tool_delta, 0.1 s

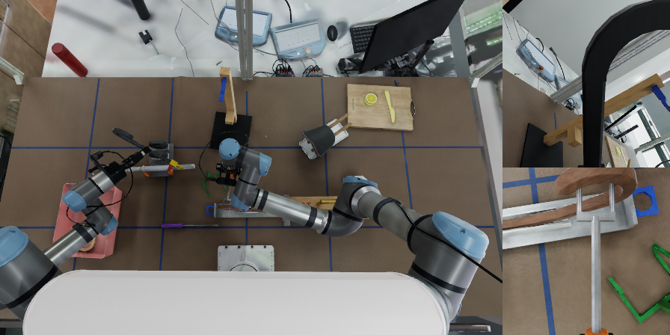R -94 1332 287, -4 99 -9, -99 -2 15, 20. L -412 1109 334, 66 30 70, 55 -82 -17, 15. Camera 1460, 0 97 23, 100 0 0

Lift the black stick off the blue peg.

R498496496500500501480 L500500500500500500485
